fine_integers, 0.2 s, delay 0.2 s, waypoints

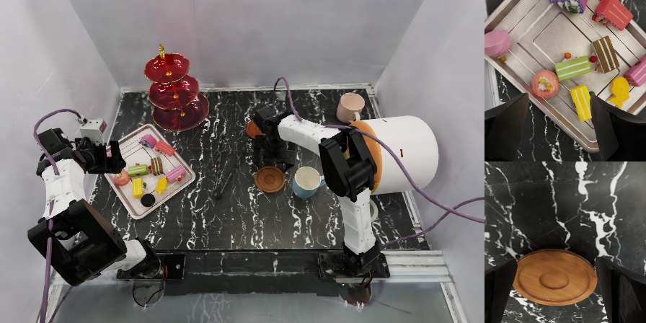R 342 -85 24, 17 -4 -98, -14 -99 2, 87. L 299 441 143, 70 -10 -70, -10 -99 5, 68. Camera -125 9 848, 51 2 -86, 0 -100 -2
34248,-8456,2448,30924,-2161,2672,8719,29921,44057,14260,28224,-1051,11745,6846

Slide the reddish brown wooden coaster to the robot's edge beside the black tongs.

32711,-6995,1973,30966,-2164,2978,8618,30931,45998,11503,27082,-2821,13380,6774
